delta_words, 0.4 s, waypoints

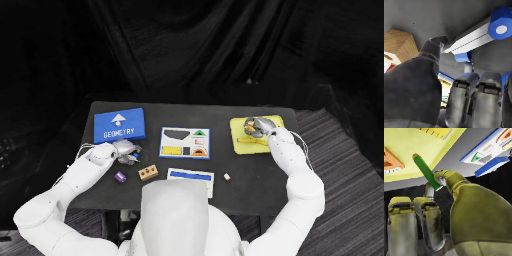R 281 1083 514, -55 82 17, -18 9 -98, 10, tips -40 -87 194, -40 -103 194, -22 -77 99, -3 -78 93, 16 -85 82. L -298 1134 374, 13 99 -5, 30 1 95, 49, tips -53 64 200, -53 122 199, -28 75 100, -8 77 94, 9 86 86. Camera 1154, 0 90 43, 100 0 0

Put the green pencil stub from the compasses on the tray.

R right 11 up 4 near 2 tipaway 2 ccw 3 tipright 5 close 9t500500500m500500500 L up 20 away 1 ccw 1 open 3r500500500l500500500
